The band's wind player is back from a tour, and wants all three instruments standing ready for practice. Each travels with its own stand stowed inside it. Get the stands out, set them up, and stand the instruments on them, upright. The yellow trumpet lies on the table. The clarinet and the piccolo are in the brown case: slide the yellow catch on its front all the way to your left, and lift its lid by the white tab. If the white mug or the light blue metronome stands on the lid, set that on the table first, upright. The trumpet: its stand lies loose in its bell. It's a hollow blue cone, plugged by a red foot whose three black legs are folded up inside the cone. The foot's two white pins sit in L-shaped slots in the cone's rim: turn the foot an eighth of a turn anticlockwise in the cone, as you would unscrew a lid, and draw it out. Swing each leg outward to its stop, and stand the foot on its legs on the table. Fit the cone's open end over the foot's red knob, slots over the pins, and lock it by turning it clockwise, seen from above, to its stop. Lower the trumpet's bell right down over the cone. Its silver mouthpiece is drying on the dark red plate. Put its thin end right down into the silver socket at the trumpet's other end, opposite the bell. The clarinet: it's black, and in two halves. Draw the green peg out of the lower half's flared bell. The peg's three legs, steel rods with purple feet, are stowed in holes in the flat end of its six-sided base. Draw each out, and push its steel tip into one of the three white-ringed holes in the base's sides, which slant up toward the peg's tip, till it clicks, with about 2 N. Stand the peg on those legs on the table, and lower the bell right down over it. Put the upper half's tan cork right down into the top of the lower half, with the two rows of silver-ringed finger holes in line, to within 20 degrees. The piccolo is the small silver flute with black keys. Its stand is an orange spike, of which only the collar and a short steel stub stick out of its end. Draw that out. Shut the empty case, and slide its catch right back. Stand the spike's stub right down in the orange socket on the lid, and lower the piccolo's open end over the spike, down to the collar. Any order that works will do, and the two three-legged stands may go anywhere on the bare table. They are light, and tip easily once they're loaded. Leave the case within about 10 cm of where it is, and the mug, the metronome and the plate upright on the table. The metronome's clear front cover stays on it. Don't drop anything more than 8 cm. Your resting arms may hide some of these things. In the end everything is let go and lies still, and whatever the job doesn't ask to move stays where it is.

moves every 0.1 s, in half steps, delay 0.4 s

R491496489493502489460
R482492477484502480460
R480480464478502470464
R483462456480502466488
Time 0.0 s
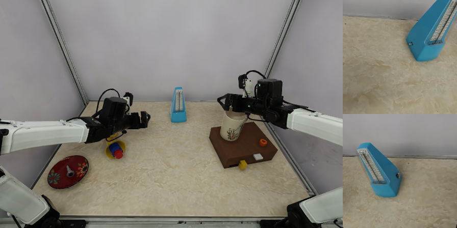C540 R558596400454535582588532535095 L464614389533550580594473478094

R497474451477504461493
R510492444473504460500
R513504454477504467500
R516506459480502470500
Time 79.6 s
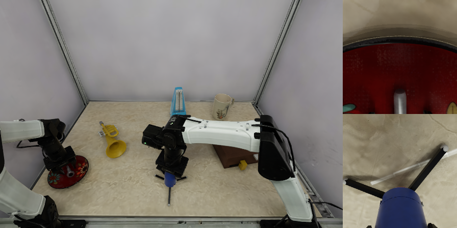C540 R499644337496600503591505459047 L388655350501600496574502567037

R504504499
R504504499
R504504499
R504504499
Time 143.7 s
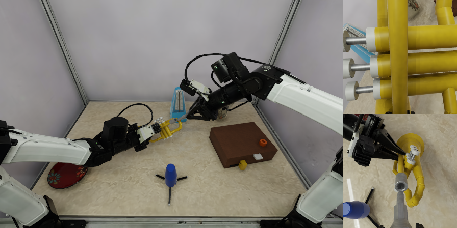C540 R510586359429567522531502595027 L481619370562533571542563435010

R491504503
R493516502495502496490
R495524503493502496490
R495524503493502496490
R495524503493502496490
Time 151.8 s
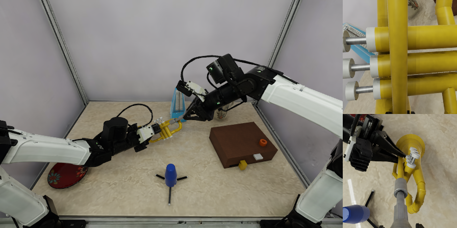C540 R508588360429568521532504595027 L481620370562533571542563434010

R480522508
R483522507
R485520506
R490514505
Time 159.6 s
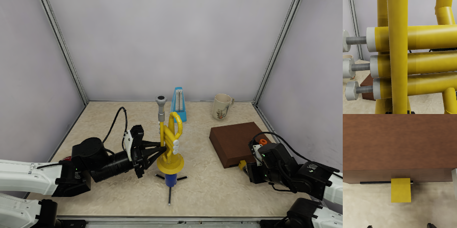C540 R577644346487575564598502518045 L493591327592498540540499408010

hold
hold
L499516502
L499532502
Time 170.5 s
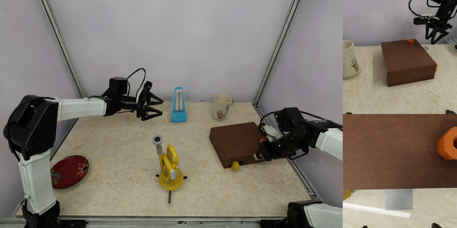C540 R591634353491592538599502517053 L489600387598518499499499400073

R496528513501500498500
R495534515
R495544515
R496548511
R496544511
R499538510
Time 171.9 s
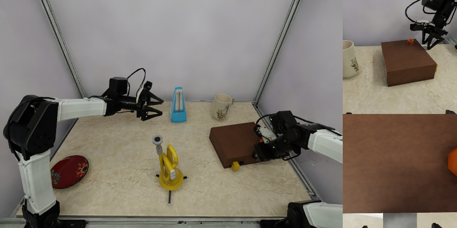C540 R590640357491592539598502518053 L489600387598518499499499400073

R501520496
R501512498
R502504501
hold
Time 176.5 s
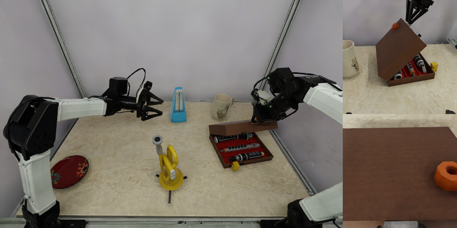C540 R585608383491588546598501517030 L489600387598518499499499400073

R482488604514502503500
R482496604512502502500
R483500602512500502500
R482508606511500504500
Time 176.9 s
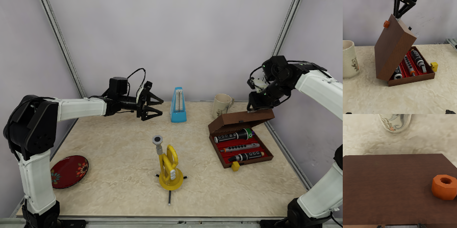C540 R583603393490586549598502517030 L489600387598518499499499400073

R484518600509500503500
R485522594508502503500
R489522570506502502500
R491526558
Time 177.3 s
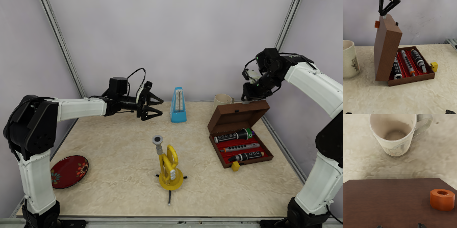C540 R580600408489583554598501517030 L489600387598518499499499400073

R492526548502502501500
R494528551
R493528546502500501500
R496528539
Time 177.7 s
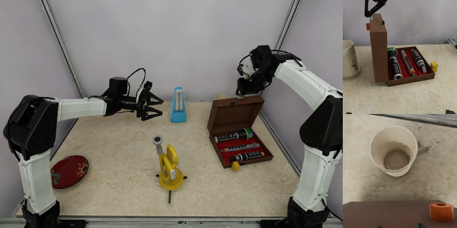C540 R578600418488581557598502517030 L489600387598518499499499400073

R495528534
R496528532
R495528534502500501500
R497530535
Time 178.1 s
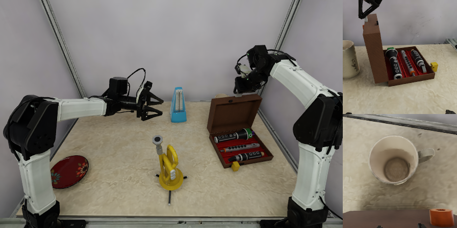C540 R577601423488580559598502517030 L489600387598518499499499400073

R496528532
R497528528
R498526525
R498524518
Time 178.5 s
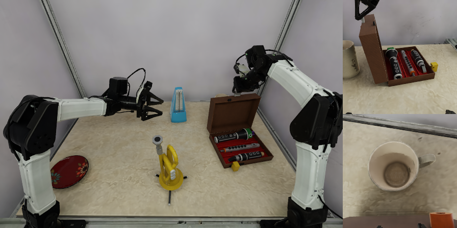C540 R577602425488580559598502517030 L489600387598518499499499400073

R499524516
R499524515
R499524515
R500522513
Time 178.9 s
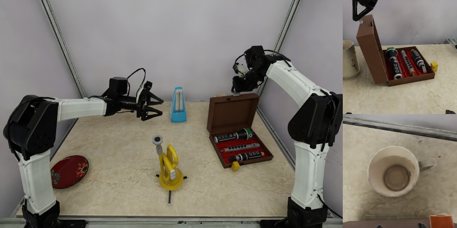C540 R576602427488579560598502518030 L489600387598518499499499400073

R500520506
R503518499
R504514493494502500500
R503514491494502500500
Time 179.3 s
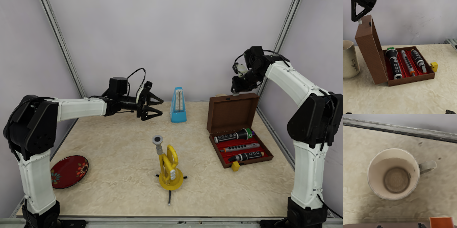C540 R576603429488578561598502518030 L489600387598518499499499400073

R503514491494500500500
R503514491494500500500
R503514491494500500500
R501514492494500500500
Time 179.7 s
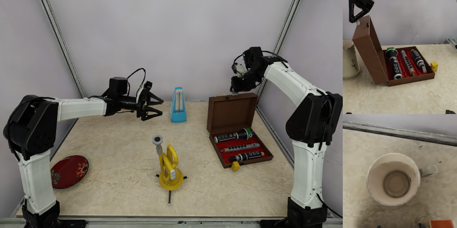C540 R576604430488578562598502518030 L489600387598518499499499400073

R499514491494500500500
R499506496496500499524
R500498500500500500524
R500490506504500499516
R501474511510500501500
R499474510510500501500
R499474508510500501500
R501450496510500501500
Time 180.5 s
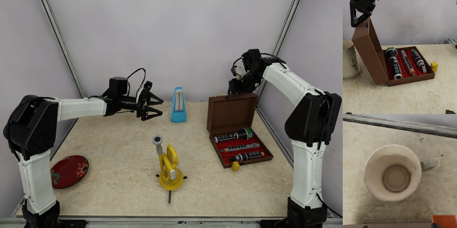C540 R576607429488580558598502517053 L489600387598518499499499400073

R503424484510500501500
R505406472509496499500
R504390461511494497500
R501408465515482486500
R498434461515468475500
R496450448517448461500
R492454436518434451500
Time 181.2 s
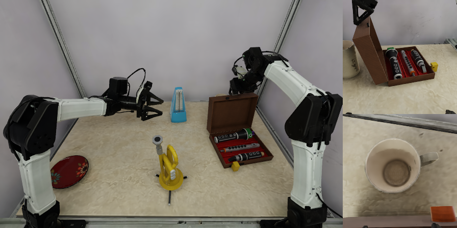C540 R577604426489582556599502517053 L489600387598518499499499400073

R489460427520422448500
R487486420513414443500
R486520428506410443500
R485552432496408442500
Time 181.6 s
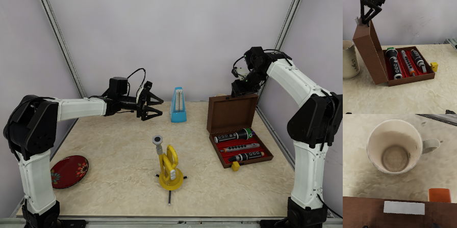C540 R577604418490585551594491533053 L489600387598518499499499400073

R482592439485408442500
R481602456486408447500
R483582475496406454500
R480572491505406460500
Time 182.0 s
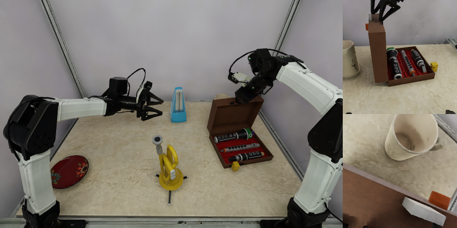C540 R576606403492587548570471565053 L489600387598518499499499400073

R479562499509410465500
R478556503510414470500
R481534513514428477500
R482518522516442484500
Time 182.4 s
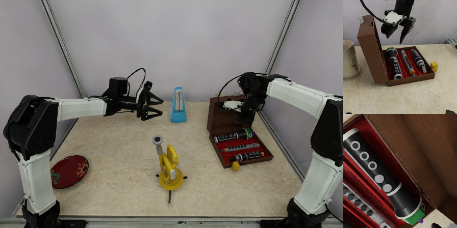C540 R575630389497597526530476592053 L489600387598518499499499400073

R484498530518460491500
R484486535518474496500
R486478535520484498500
R487476534519488500500
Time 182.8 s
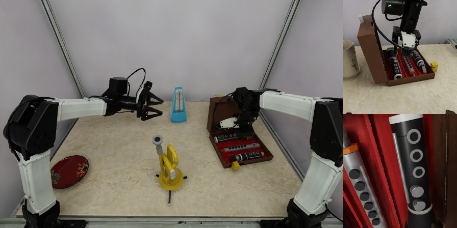C540 R574642382500598520497480598053 L489600387598518499499499400073

R485476531516492501500
R486478529516492501500
R487478525515494501500
R491480522512496502500
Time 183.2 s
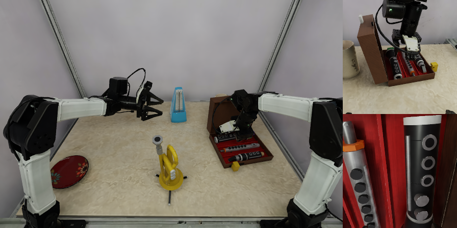C540 R574644383501598521486480597053 L489600387598518499499499400073

R495482515508498501500
R499484510506500502500
R499484508
R498484506
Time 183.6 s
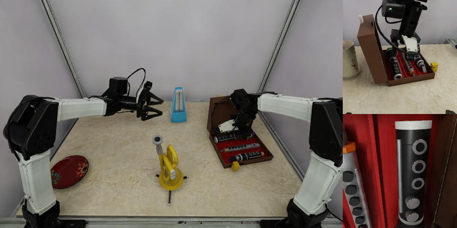C540 R573643385501597525482476595053 L489600387598518499499499400073

R498486506
R499490502
R501494498
R501496496
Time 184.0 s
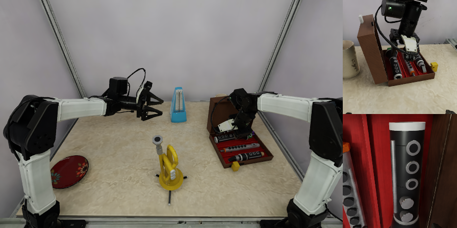C540 R572642386500597526482475595053 L489600387598518499499499400073

R501496496
R501498496
R501498496
R501500496
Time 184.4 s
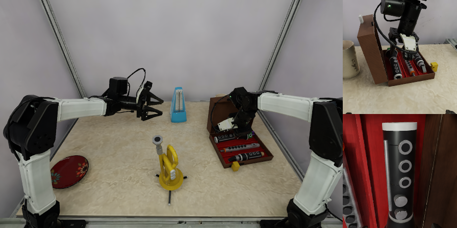C540 R572641387500596527482473595053 L489600387598518499499499400073

R501502496
R501502496
R501502496
hold
hold
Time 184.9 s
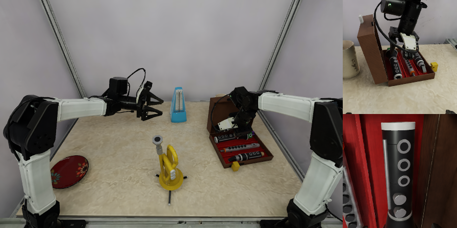C540 R572641387500596528482473595053 L489600387598518499499499400073

hold
R503518505
R504532512501502503500
R504540514
R502546513
R502544507
R503540505
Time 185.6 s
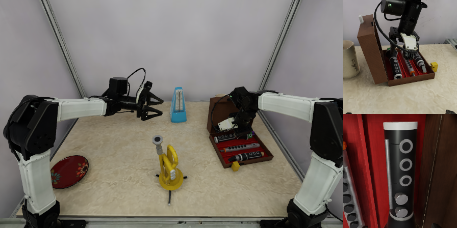C540 R572641387500596527482473595053 L489600387598518499499499400073

R502552507
R504564508494502500500
R504564506492502499500
R504568506492500499500
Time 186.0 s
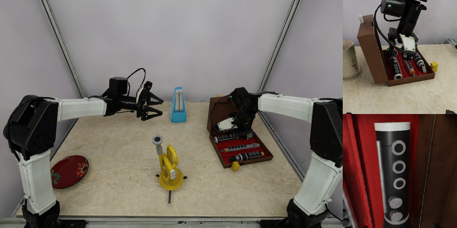C540 R572642388499595530482470594053 L489600387598518499499499400073

R503562505494500500500
R503560505
R501558503494500500500
R501558503494500500500
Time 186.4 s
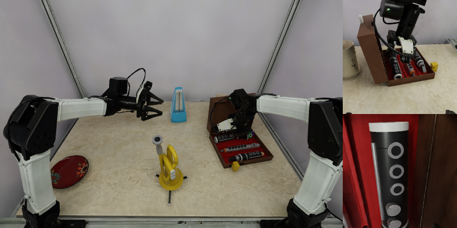C540 R572644389499595530483470594053 L489600387598518499499499400073

R501558503494500500500
R503560503492500499500
R504554501492500499500
R504548499492500499500
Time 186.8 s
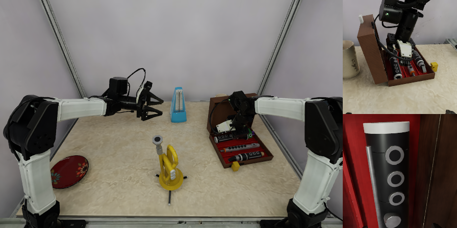C540 R572647391499595531483470594053 L489600387598518499499499400073

R503540497494500500500
R501538496
R501538496
R502538494494498500500
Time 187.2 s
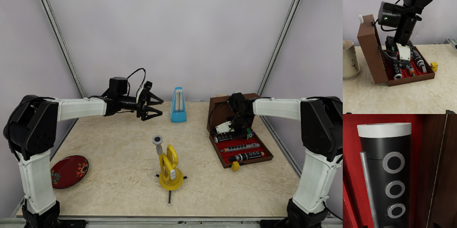C540 R572650391500595530483470594053 L489600387598518499499499400073

R502536494494500500500
R502526494
R499510497
hold
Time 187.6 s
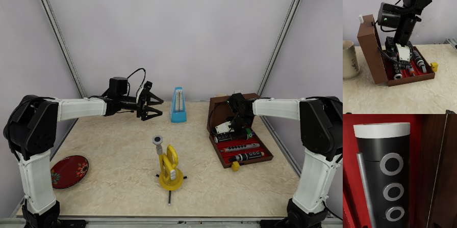C540 R572652392500595530483470594053 L489600387598518499499499400073

R497496501
hold
hold
hold
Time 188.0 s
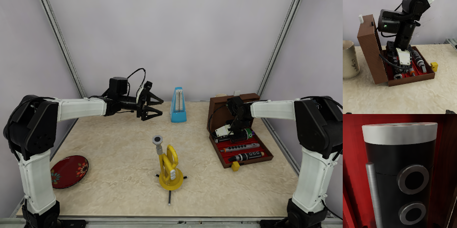C540 R573656391500596528484473595053 L489600387598518499499499400073

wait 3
R500498500501498498460
R500498500500498500460
R500498500500500500462
R501498498499500497468
R503498499501500498468
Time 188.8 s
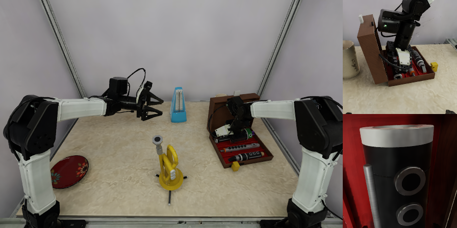C540 R572656391499596528484472595046 L489600387598518499499499400073

R503498499500500500468
hold
hold
hold
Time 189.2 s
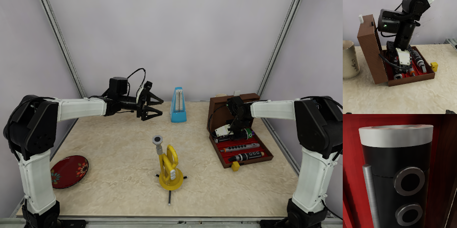C540 R572656391499596528483472595033 L489600387598518499499499400073

hold
R497470495 L474492515507494492500
R495442490 L446484528511486485500
R496414486501500498490 L425482534515482482500
R497386491 L415476533515482480500
R486374497506512506490 L432460520519486481500
R473376491507522511490 L452454505518492483500
R453406472496546518490 L473458493515498488500
R437434454488566523490 L484464486509500491500
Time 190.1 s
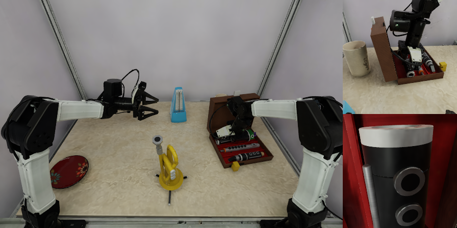C540 R573653387501597522483478596033 L482601392599513506506502400073

R425450446480582527490 L490470486506500494500
R421454446478592527490 L490478486
R419456452477598526490 L491480489
R417464458473602523490 L491482489
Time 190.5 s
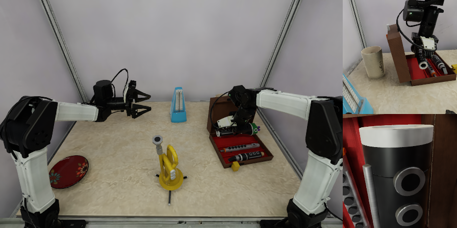C540 R569639385499598521497479598033 L475599395599505512512509401073

R415474459472602522490 L492484491
R414478461470604522490 L494488494
R413478463473604525490 L496498499
R412476466474604527490 L498506499
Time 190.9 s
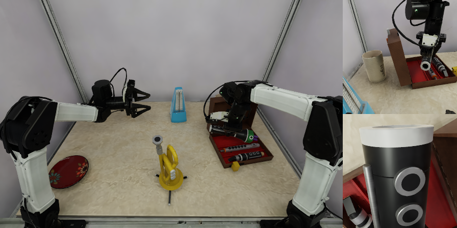C540 R559632379495599514533488594033 L475598395599504512512510401073

R417478472477604530490 L499508502
R417478478480602535490 L501506503
R418480487483600539490 L501504503
R417476496489600545490 L501504503
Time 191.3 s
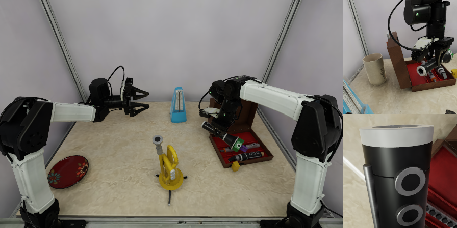C540 R546629375489599505575505566033 L474595393599503512512511401073

R422474501494598549490 L501504503
R424462506501596555490 L501504503
R422446525509594560490 L501504503
R422440539517592563490 L501504503
